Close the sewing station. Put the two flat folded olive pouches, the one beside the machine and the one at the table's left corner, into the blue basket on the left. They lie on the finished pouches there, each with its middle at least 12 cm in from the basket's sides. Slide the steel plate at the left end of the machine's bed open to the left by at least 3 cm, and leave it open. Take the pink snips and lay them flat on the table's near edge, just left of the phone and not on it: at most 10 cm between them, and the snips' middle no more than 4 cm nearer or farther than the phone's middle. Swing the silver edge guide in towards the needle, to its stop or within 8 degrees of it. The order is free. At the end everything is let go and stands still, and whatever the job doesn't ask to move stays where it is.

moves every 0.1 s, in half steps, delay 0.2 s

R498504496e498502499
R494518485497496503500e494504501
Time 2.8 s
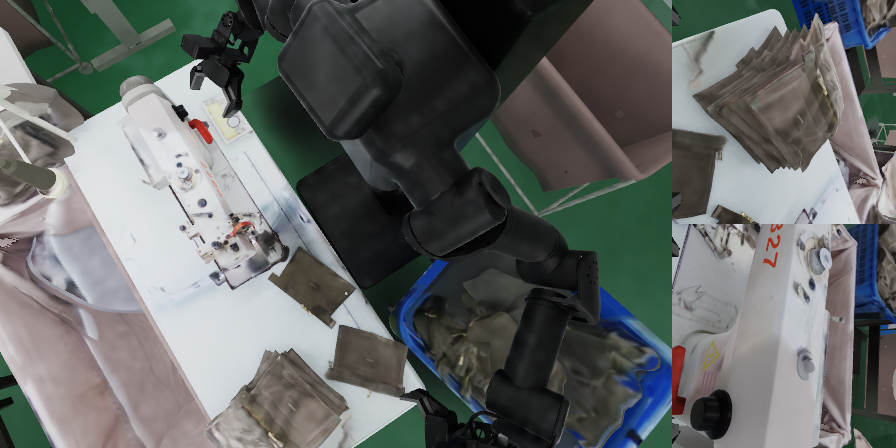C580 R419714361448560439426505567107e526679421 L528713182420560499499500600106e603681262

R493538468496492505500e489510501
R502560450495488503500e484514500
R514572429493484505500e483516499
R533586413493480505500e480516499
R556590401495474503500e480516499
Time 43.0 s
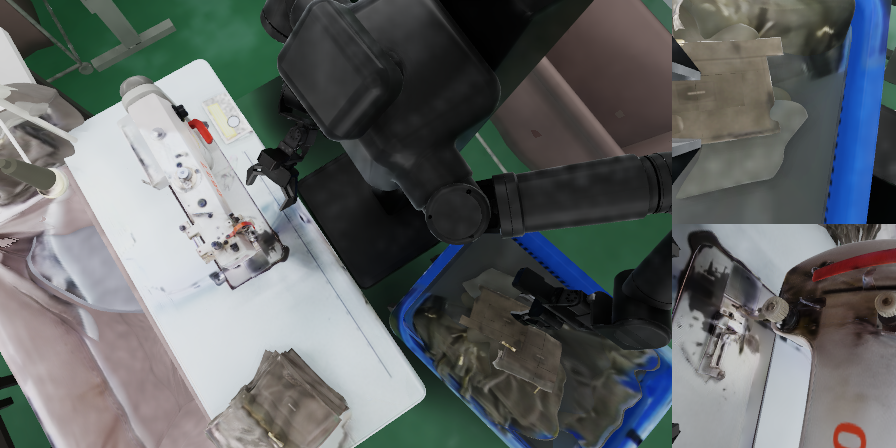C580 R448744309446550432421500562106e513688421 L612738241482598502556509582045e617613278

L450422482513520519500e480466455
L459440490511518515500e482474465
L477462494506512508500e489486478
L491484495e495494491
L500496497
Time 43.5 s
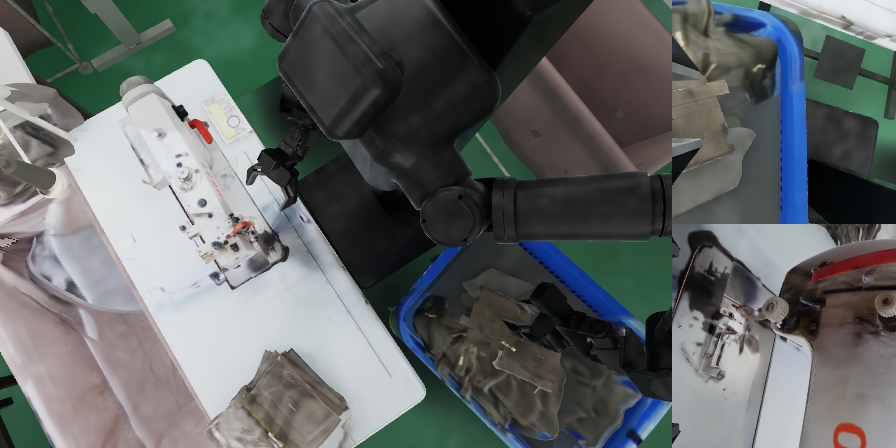C580 R448744309446550432421500562106e513688421 L599719238467592520568509573045e612604267

hold
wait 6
L488506493e501502493
L452522476499500507500e500512474
L402540458497500516500e501528449
L353556449498498522500e496542427
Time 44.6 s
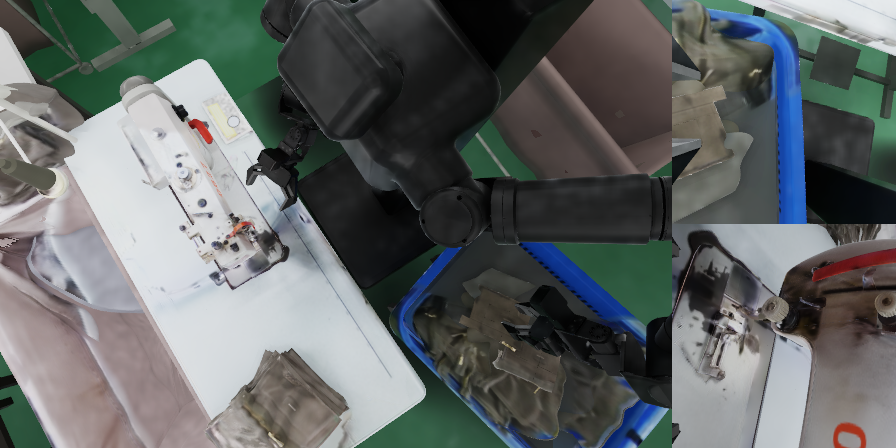C580 R448744309446550432421500562106e513688421 L595720235466592519568510573045e611606262

L314564456501498527500e488554410
L282564476506498531500e479568397
L264560503513496529500e465578391
L259550538518498525500e450584391
L267538575522500521500e437586397
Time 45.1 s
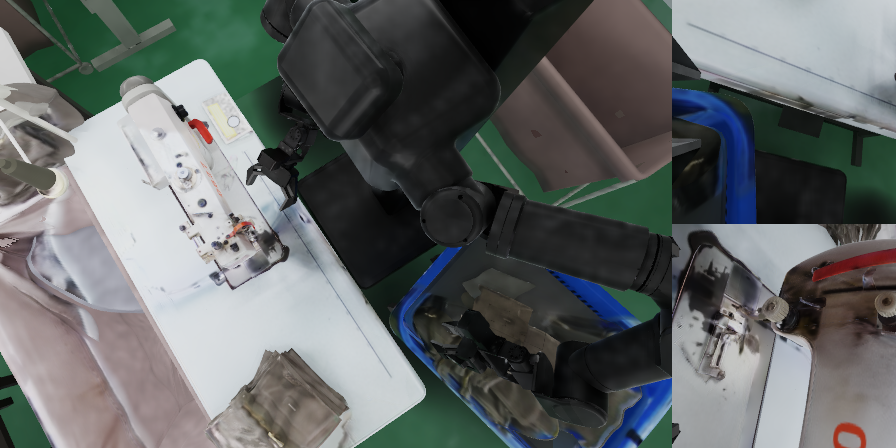C580 R448744309446550432421500562106e513688421 L548735225445581519560523577045e606619242

L290526607525502513500e426586408
L322514631528506507500e418582420
L356502643526510503500e415574433
L393494643523512498500e420564450
L430490629519512495500e431552464
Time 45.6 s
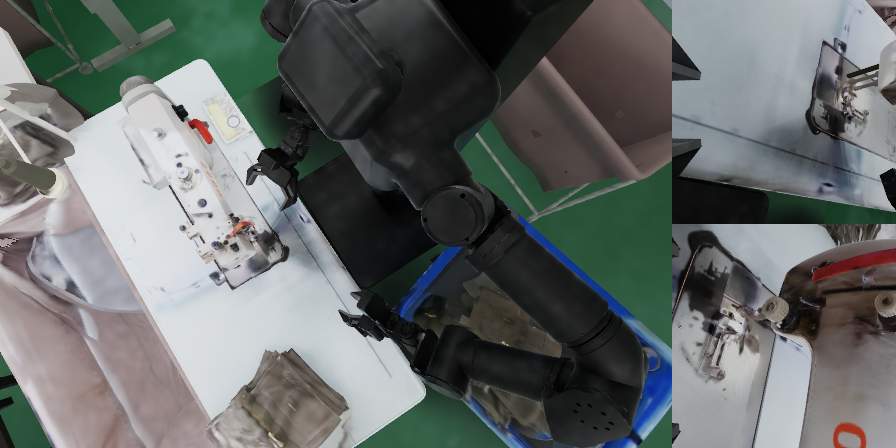C580 R448744309446550432421500562106e513688421 L502742247438571533558513580045e591638221

L457488602514512496500e447540477
L480492562508508496500e469522487
L492496525e487508494
L501500506
hold
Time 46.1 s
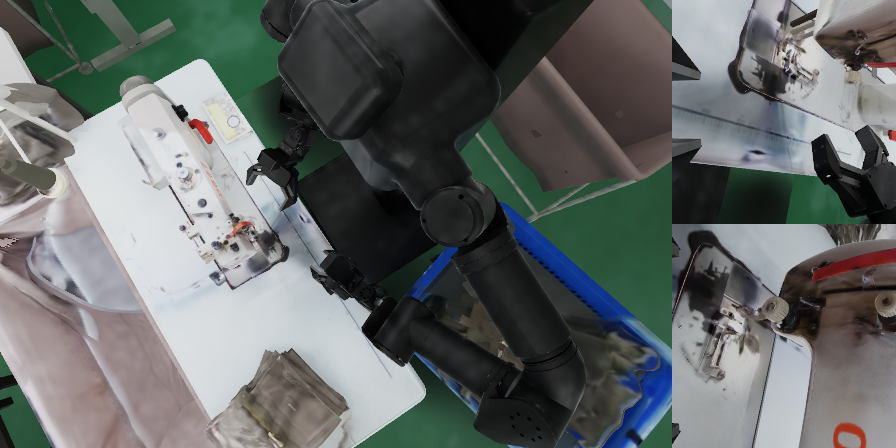C580 R448744309446550432421500562106e513688421 L488740272443567547565502576045e577649213

hold
hold
L494508498e491506498
L468522489e469522490
L434538479502502501500e437540485
L400542477502504504500e412554484
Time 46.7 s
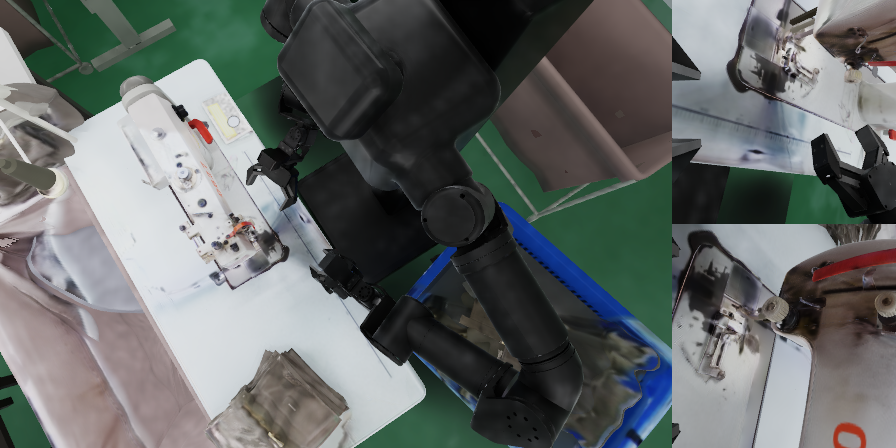C580 R448744309446550432421500562106e513688421 L485742271443568547565501576045e572652212

L372540480503502505500e395560489
L355528487506500508500e390560498
L360516497508498509500e398552507
L382506501506496508500e417540512
L425502503503498505500e448524509
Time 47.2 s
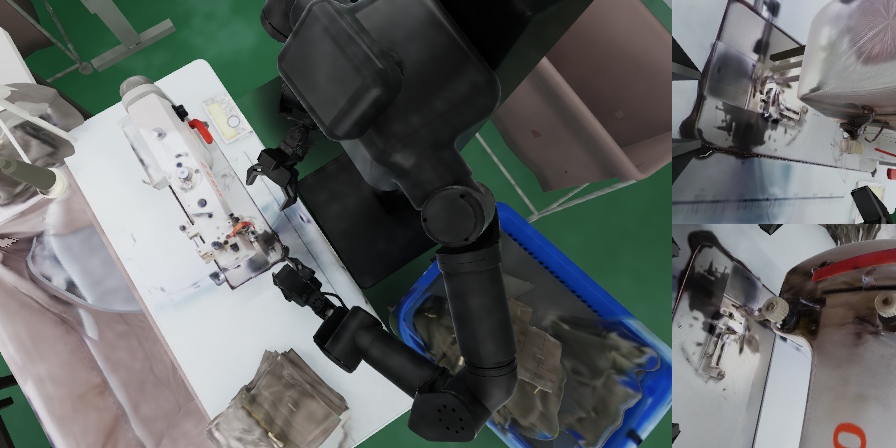C580 R448744309446550432421500562106e513688421 L455751268441562551565500576045e552663210

L469498500e481510505
L494500498
hold
hold
hold
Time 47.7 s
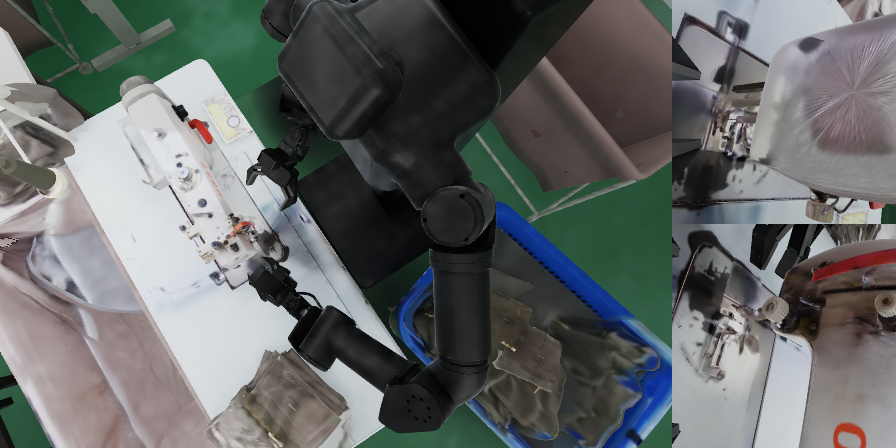C580 R448744309446550432421500562106e513688421 L445751268439560551564500577045e543668211

hold
L495510506500500500460
L493518512500500500460
L489522520500500500468
L493516512500500500488
L494516513
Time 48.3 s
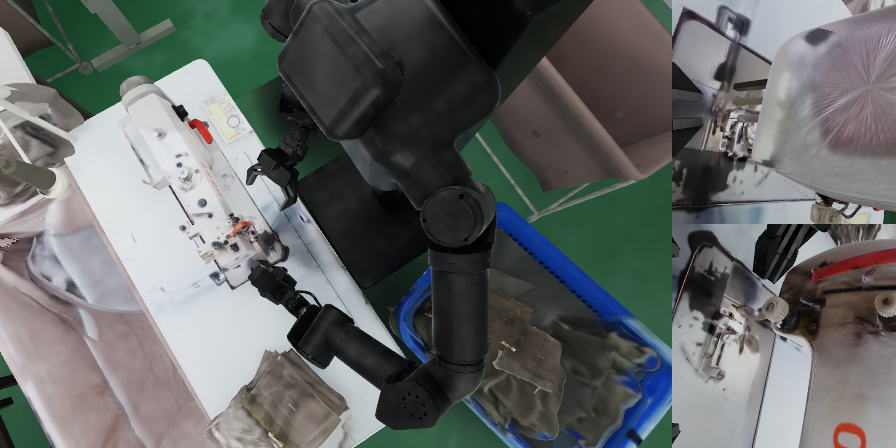C580 R448744309446550432421500562106e513688421 L444753270439560551564500577006e541669212

L491520514
L490524518
L495516512
L503516500
L508520491
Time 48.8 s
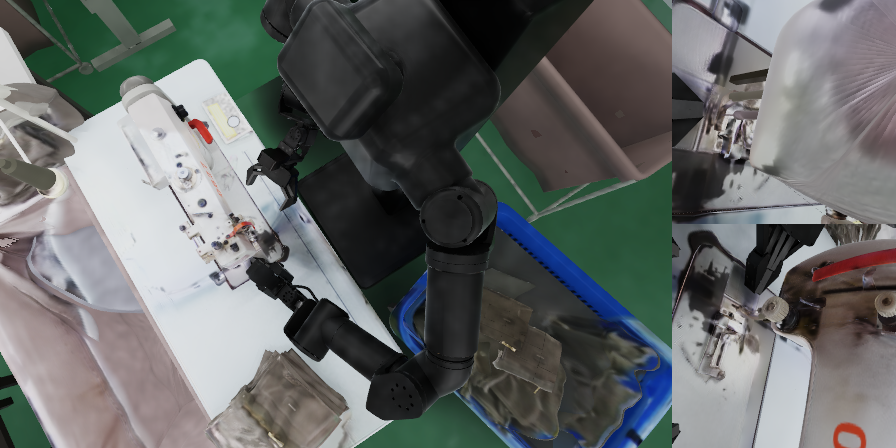C580 R448744309446550432421500562106e513688421 L442758273439560551564500577000e538673214

L512526489
L514532486
L518536481
L525542476497498495500
L527542473495498493500
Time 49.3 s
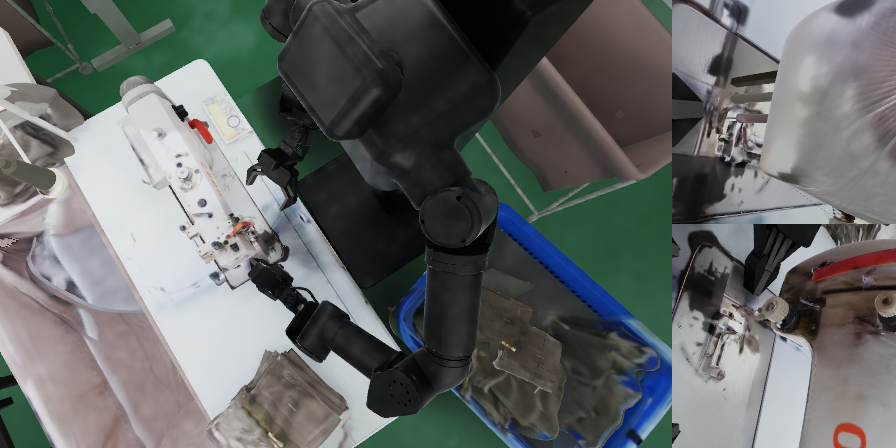C580 R448744309446550432421500562106e513688421 L442759272437557553565501576000e538674215

L530540470493498489500
L531540466493496489500
L533540463493496489500
L535540461493496489500
L535540461493496489500
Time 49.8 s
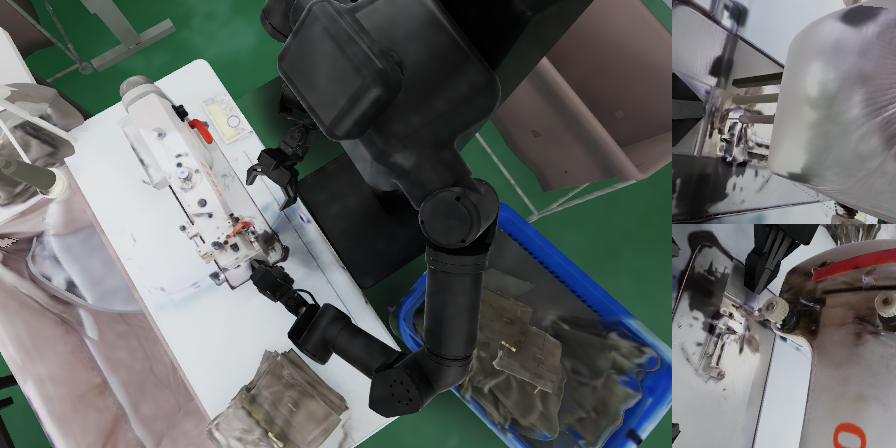C580 R448744309446550432421500562106e513688421 L442759271437555555566500576000e538675215

L535540461492496491500
L533540463492496491500
L535540464493496489500
L535540464493496489500
L536540462493496489500
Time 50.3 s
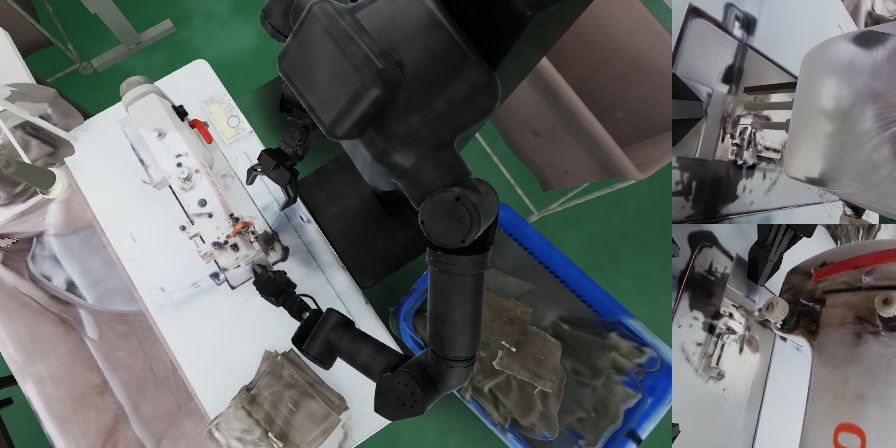C580 R448744309446550432421500562106e513688421 L444759268436555554565501576000e540674215

L536540465493498489500
L536540465493498489500
L536540465493496489500
L538540464493496489500
L536540465493496489500
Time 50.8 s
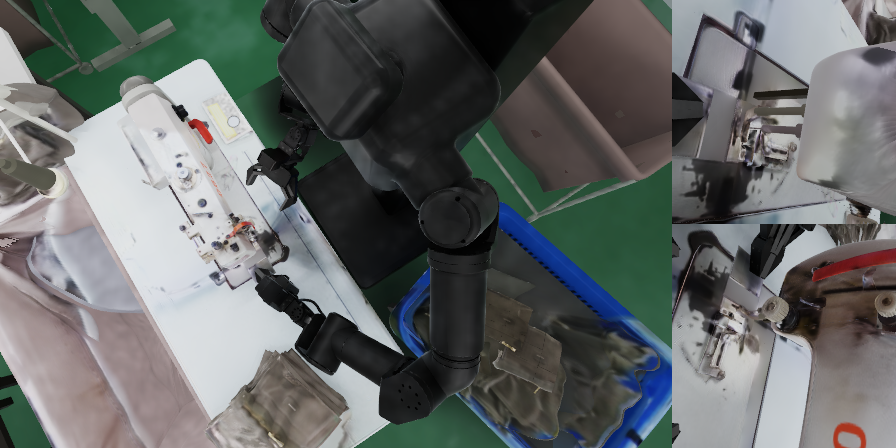C580 R448744309446550432421500562106e513688421 L445759265436555554565501576000e542673214

L535536470493498489500
L533530473493498489500
L528520482493498489500
L522510492495498491500
L516502500496498492500
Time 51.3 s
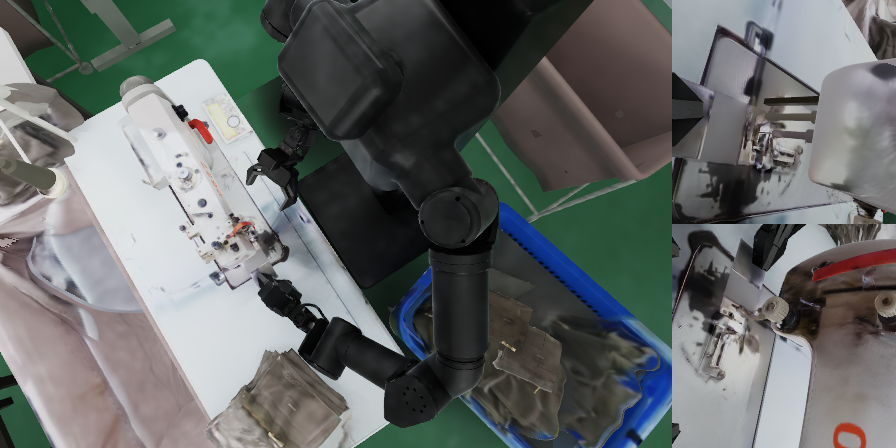C580 R448744309446550432421500562106e513688421 L447759261437557553565501576000e543672213

L509494505
L504484501497500497540
L499474494498502499540
L496470489498502499536
L496470489498500499517
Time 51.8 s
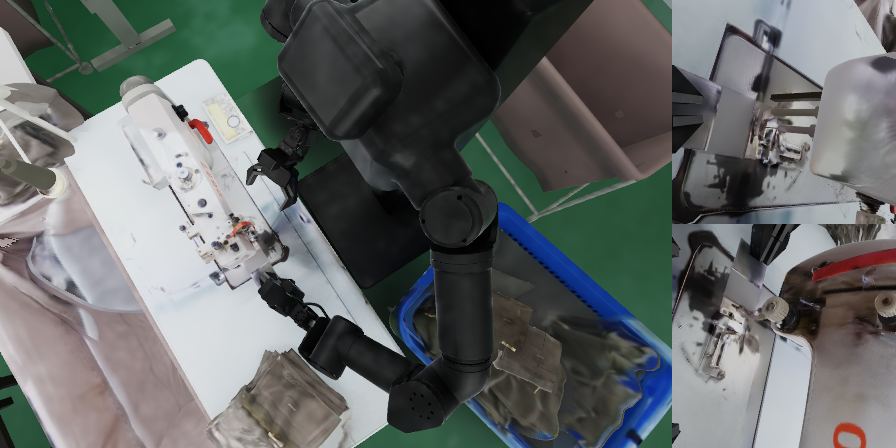C580 R448744309446550432421500562106e513688421 L449757262439561551564500577019e545669212

L493468489498500499506
L495472491
L487476487496504499500
L486482483495504496500
L478480479495504496500
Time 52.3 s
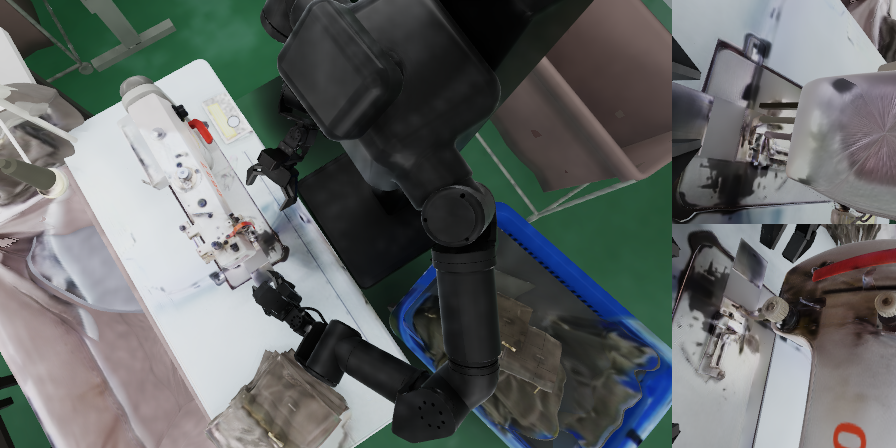C580 R448744309446550432421500562106e513688421 L449751259442563551566500575045e546664210

L478480482495504496500
L477480481495504496500
L480480481495504496500
L478482479493504496500
L478482482495504496500
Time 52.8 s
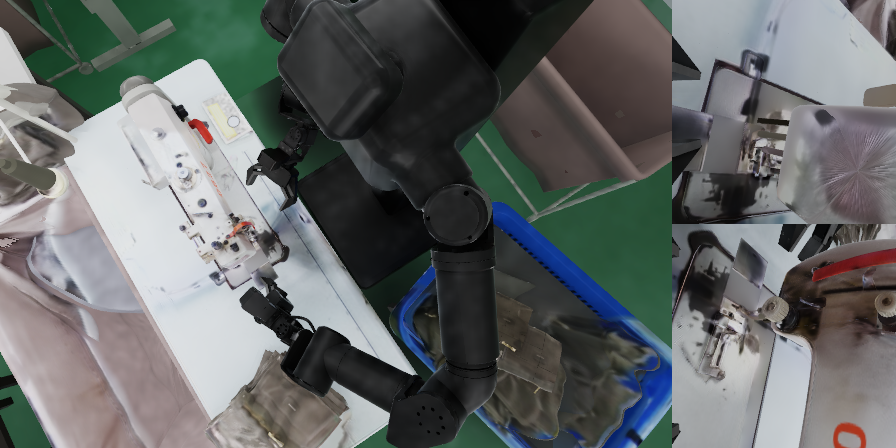C580 R448744309446550432421500562106e513688421 L445747254446567551568500573045e544662209

L478482482495506496500
L480482481494504495500
L478482479493504496500
L477480481495504496500
L478482479495504496500
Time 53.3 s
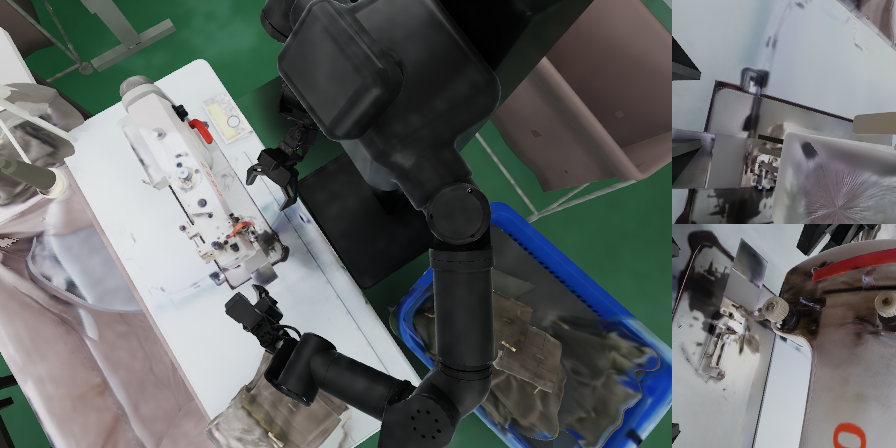C580 R448744309446550432421500562106e513688421 L440743249452572549571500570045e539659208

L477482481495504496500
L480482481494504495500
L481484482494504498500
L488490490
L495496496
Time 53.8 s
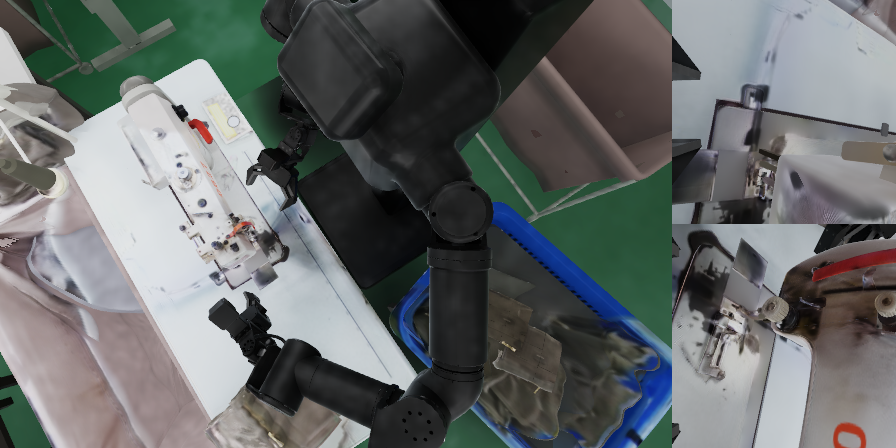C580 R448744309446550432421500562106e513688421 L436739245457576548574500567045e535657208

hold
hold
R496504507501500498500e499498504
R489514530504504495500e500490510
R478528562506508492500e502478523
R468538593509512489500e505466532
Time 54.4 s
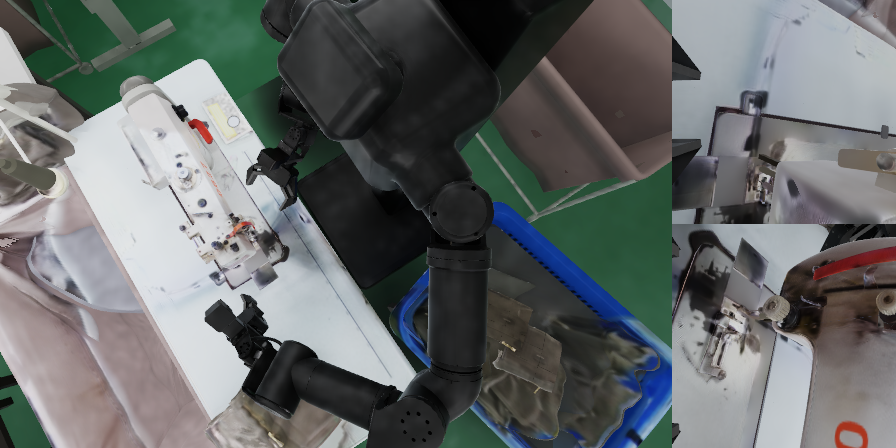C580 R447745311447551433422501562106e513687422 L435739244456576548574500567045e534656208

R458542621510516488500e504456539
R450538646513520487500e503446547
R445530664515522489500e499436551
R439514672513522490500e496428551
R433496678512522492500e492422550
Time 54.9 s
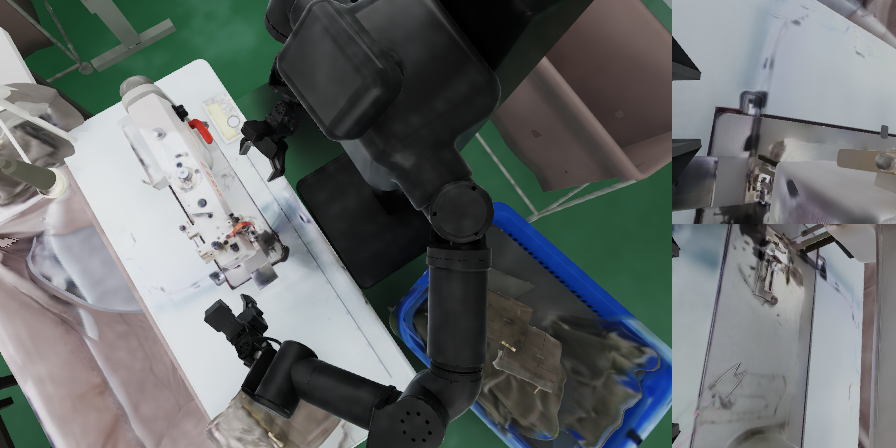C580 R437753341444562445432504574106e513676431 L435739244456576548574500567045e534656208

R428476676511522496500e489418548
R424458665510520498500e484416544
R423442647507516501500e478416539
R421428627506514505500e475418534
R425422604505512504500e473424527
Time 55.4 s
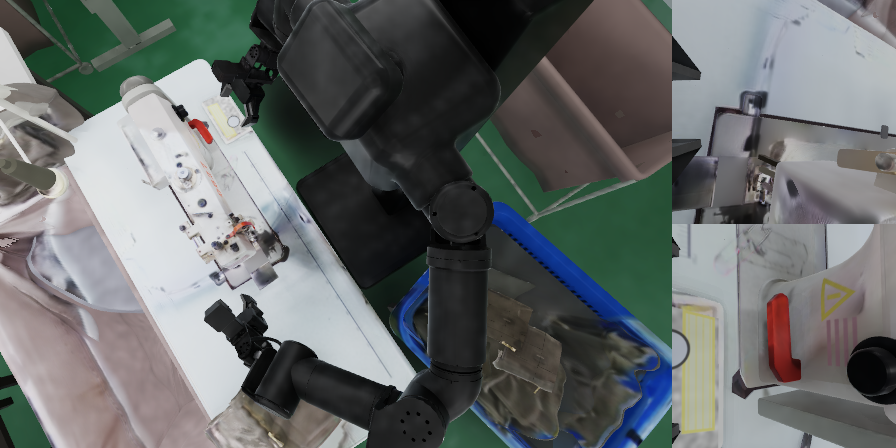C580 R421748378439568459446503584106e511659442 L435739244456576548574500567045e534656208

R430420579503508505500e472432521
R438424560502506507500e474442515
R450438542499504507500e478452511
R462452528e484466507
R477472515e489480504
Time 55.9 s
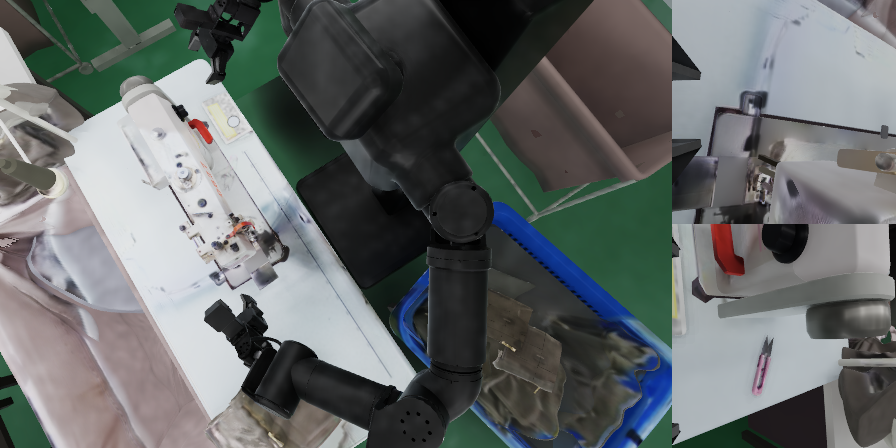C580 R404729399433565465454501589106e504643448 L435739244456576548574500567045e534656208

R491488508e496490502
hold
hold
hold
hold
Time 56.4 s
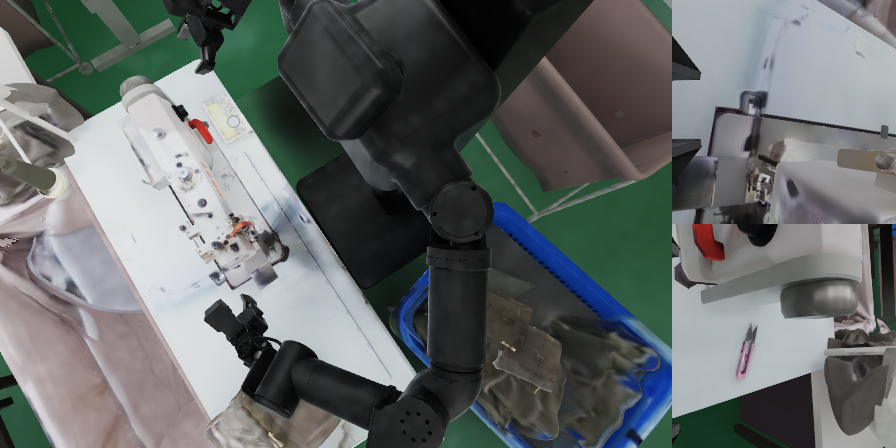C580 R400724402432564465454500589106e502639449 L435739244456576548574500567045e534656208

R497500500499500502500e500504500
R486500501499496504500e500514500
R473500501498492509500e497528497
R461500504497490513500e494542498
R451500503497486516500e488554495
R443502503499482517500e482564493
R438504500500480518500e476572488
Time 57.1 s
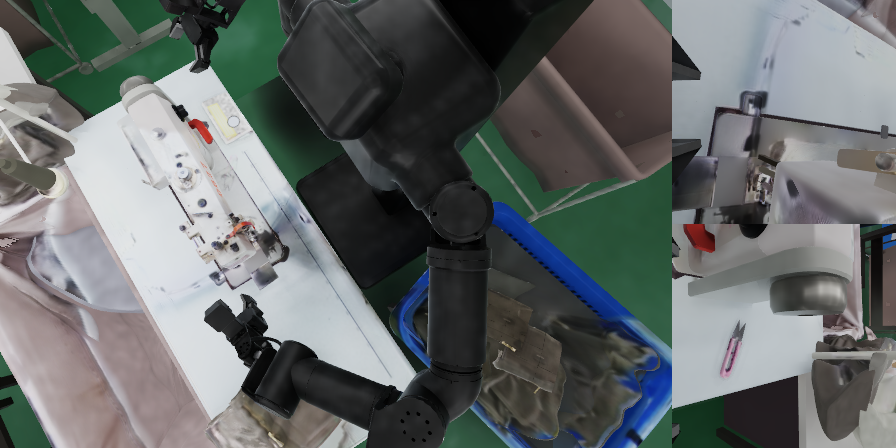C580 R393724403430559458447497585106e500647448 L435739244456576548574500567045e534656208

R436510499502478517500e469578485
R436516496503474515500e460582480
R437522495504472514500e451582475
R438528493507472511500e445580470
R441534490511470506500e436576465
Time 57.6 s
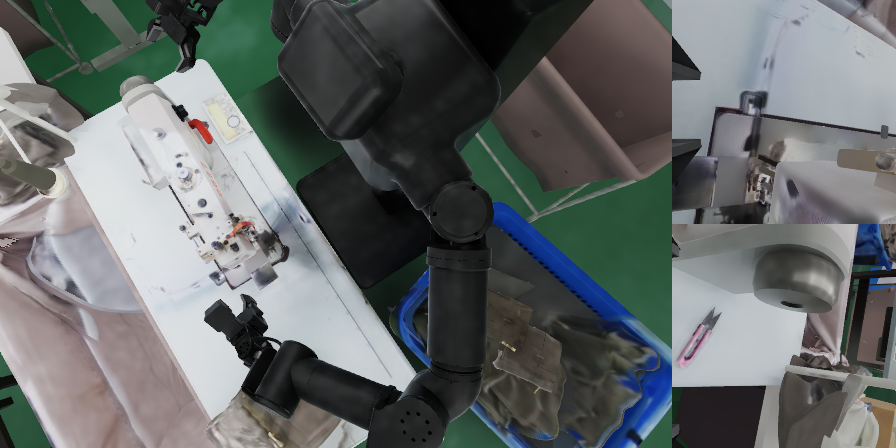C580 R380727403434552446431488571106e494663445 L435739244456576548574500567045e534656208

R446536487512470502500e429568460
R450538485511470499500e425560456
R456540484512472495500e420550455
R460540485513472490500e419540454
R465534486513472487500e417530453
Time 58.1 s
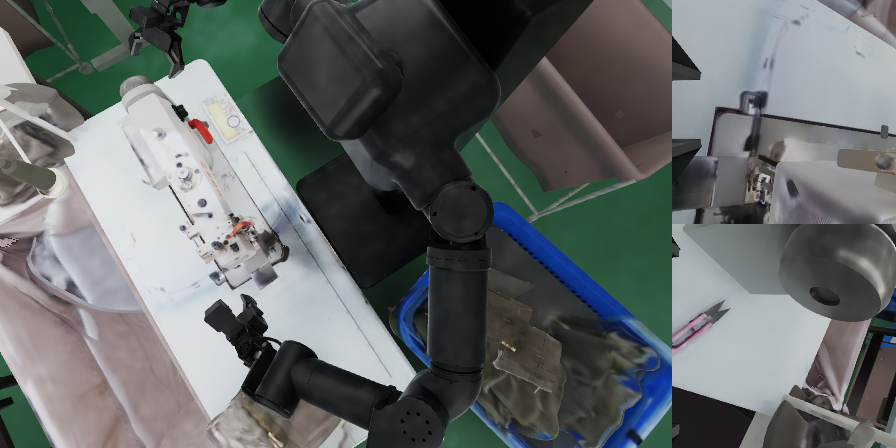C580 R369738401451558435414481547106e478679436 L435739244456576548574500567045e534656208

R469528487514476486500e422522454
R476522488513478485500e428512456
R483516489511478483500e432506460
R488512493510482485500e438500465
R489506494509484486500e449496471
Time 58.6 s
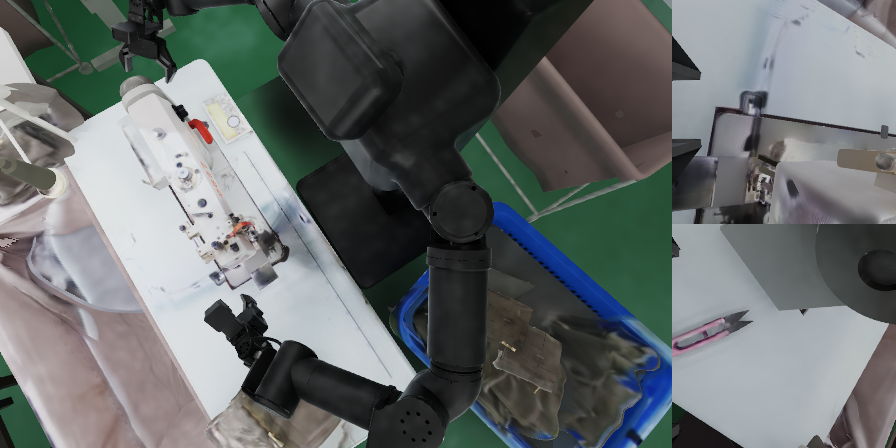C580 R364748399480574436403491521106e458685424 L435739244456576548574500567045e534656208

R495504496507488488500e459494477
R495498496505492491500e470494483
R497498497504494495500e483496489
Re491498495
hold
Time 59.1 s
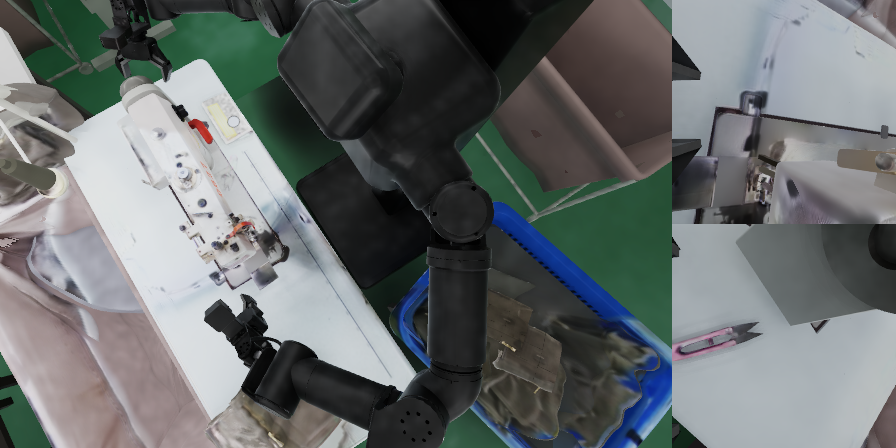C580 R363749399493579439401500511106e449685419 L435739244456576548574500567045e534656208

hold
hold
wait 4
R499510492500500500460
R498518483500500500460
R500516482498500499460
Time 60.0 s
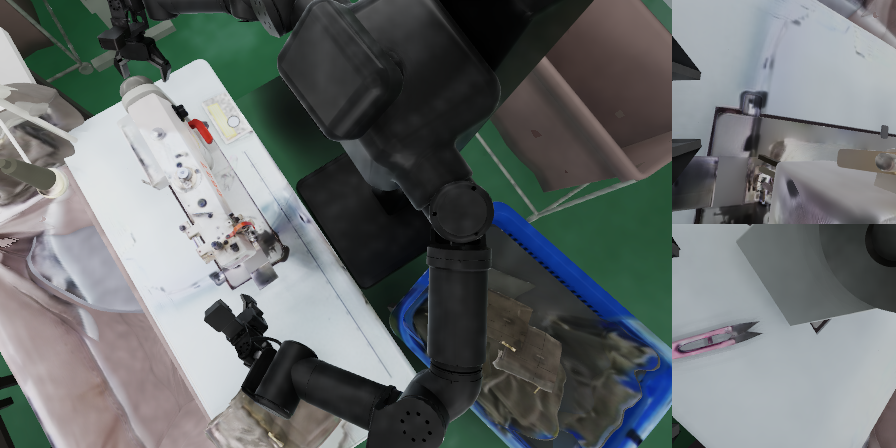C580 R363749398493579439401500511099e448685418 L435739244456576548574500567045e534656208

R498514480498500499470
R494518479500500500482
R497516482500500500491
R498516480
R497518479
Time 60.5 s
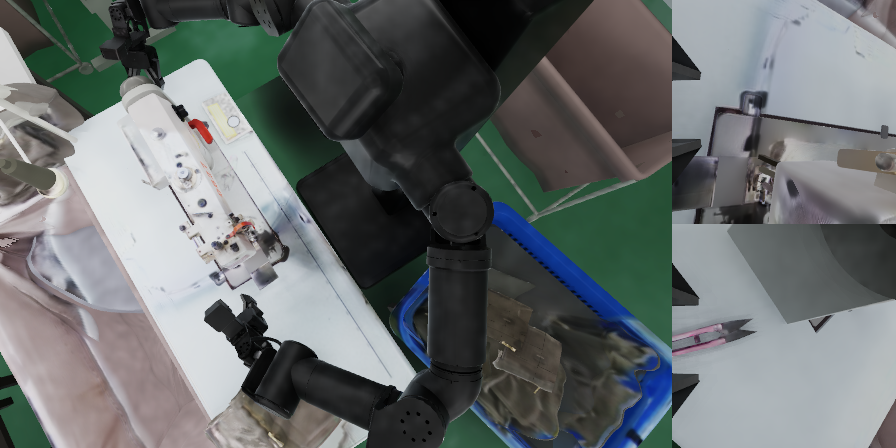C580 R362753394494579439401500510050e446686415 L435739244456576548574500567045e534656208

R498516480
R499516486
R497518487
R499514489
R500514490
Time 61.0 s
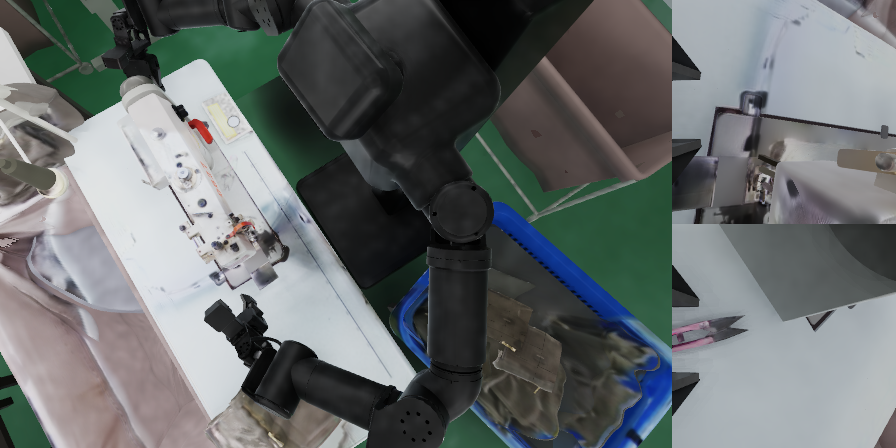C580 R361757390494579439401500511050e445686413 L435739244456576548574500567045e534656208

R499516492
R501518493
R499508494499500502460
R500502497499500502460
R501502498498500499462
